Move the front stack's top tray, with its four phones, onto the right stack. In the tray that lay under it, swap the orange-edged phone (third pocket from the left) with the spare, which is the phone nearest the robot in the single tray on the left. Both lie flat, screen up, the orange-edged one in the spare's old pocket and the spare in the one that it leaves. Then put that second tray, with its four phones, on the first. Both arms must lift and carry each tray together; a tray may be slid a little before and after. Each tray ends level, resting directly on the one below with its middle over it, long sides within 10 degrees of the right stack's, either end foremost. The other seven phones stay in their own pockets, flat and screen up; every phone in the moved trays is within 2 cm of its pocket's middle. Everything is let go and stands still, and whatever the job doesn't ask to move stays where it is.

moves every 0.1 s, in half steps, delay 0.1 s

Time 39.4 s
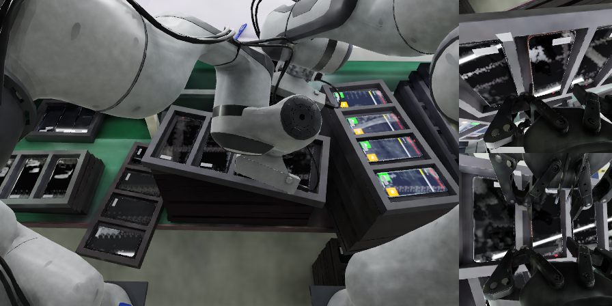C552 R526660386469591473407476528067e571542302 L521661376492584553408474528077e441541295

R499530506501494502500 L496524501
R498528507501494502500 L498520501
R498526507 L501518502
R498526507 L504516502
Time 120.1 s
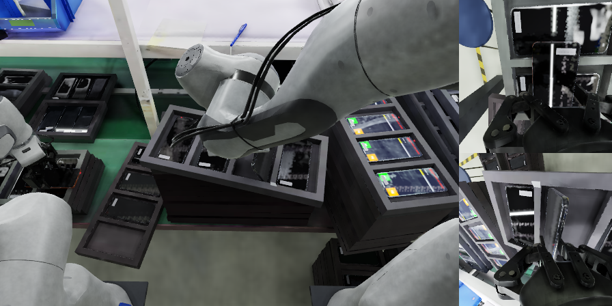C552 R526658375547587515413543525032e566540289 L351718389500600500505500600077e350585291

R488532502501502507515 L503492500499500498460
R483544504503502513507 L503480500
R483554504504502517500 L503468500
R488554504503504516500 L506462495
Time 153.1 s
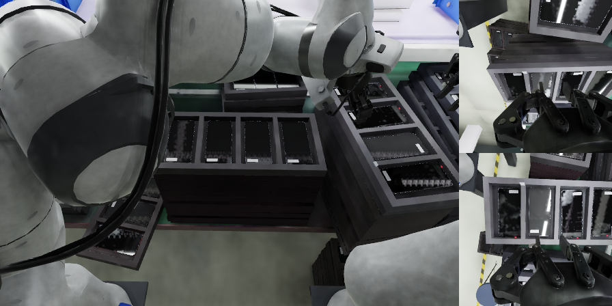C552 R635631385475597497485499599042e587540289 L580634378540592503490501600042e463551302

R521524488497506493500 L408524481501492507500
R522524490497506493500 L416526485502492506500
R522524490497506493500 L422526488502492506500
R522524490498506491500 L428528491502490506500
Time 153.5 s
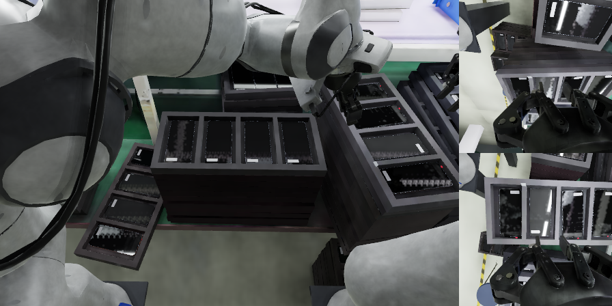C552 R635631384475597497485499599042e587540288 L573632374540592502491501600042e456547299

R521522494498504491500 L434528494502490509500
R516516500499502493500 L443532499502490509500
R508510504 L446532500501490507500
R502504506 L446532500501488507500
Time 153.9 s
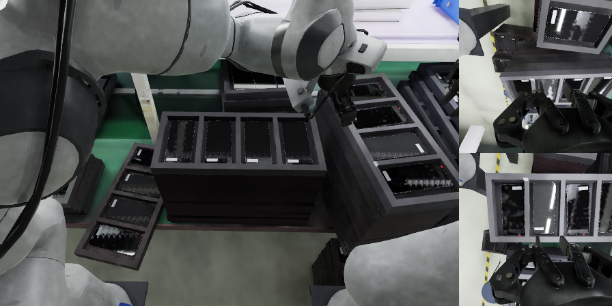C552 R638634383478597496487501599042e587540288 L569630372540592502492501600042e452545298

R501500507 L443532499501488507500
R499500506 L444530501501488507500
R498500504 L450532502501488507500
L455534505502488506500
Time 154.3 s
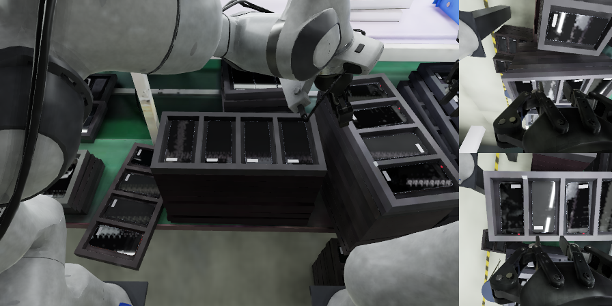C552 R638634383479598496487501599042e587540288 L567630371540592502492501600042e450544297

L459536507501488507500
L461538508501488507500
L461538508501488507500
L467532506501490504500
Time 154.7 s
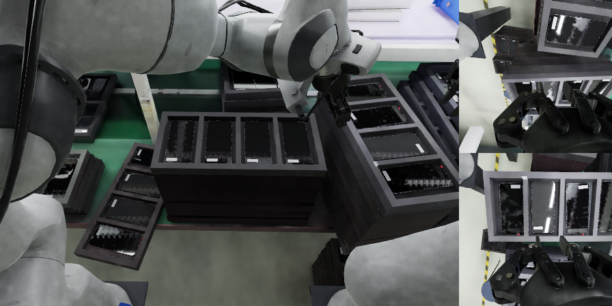C552 R637634383479598496487501599042e587540288 L565630371539592503491500600042e449544297

L476524502500492503500
L485514497
L493504498
hold
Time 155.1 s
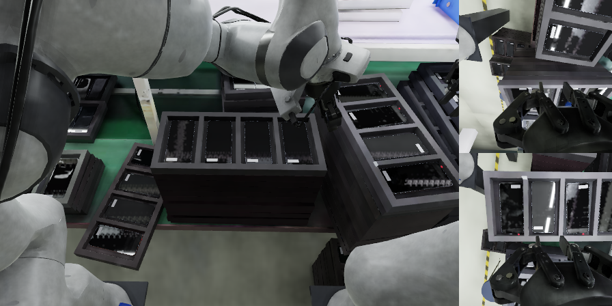C552 R637634383479598496487501599042e587540288 L561634372537593505487500599042e447543297

L503496500
L504498502
hold
hold
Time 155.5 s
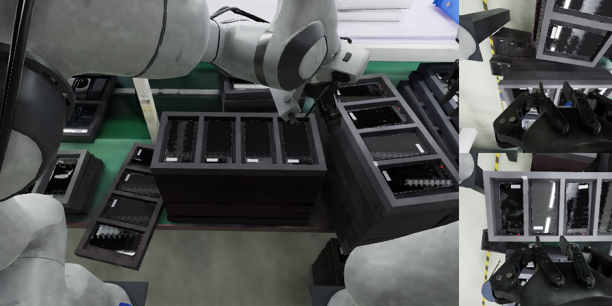C552 R638634383479598496487501599042e587540288 L561634371537593505487500599042e447543296

hold
hold
hold
hold
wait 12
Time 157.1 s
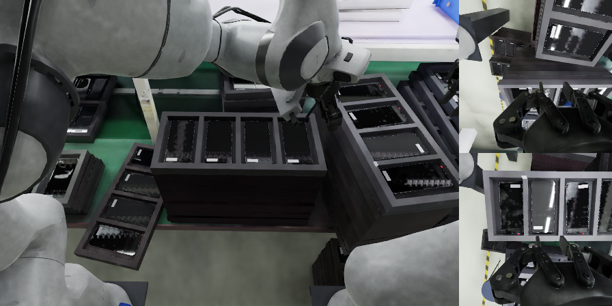C552 R638634383479598496487501599042e587540289 L562634372537593505487500599042e448543297

hold
hold
hold
hold
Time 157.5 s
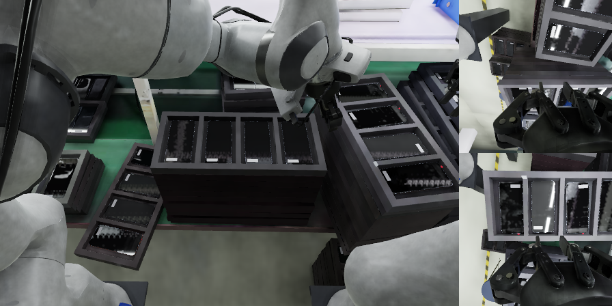C552 R638634383479598496487501599042e587540289 L562634372537593505487500599042e448543297

hold
hold
hold
hold
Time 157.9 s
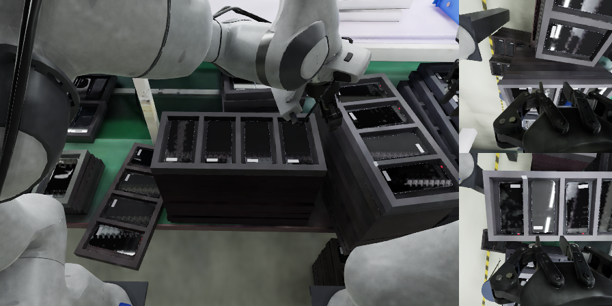C552 R638634383479598496487501599042e587540289 L562634372537593505487500599042e448543297

done
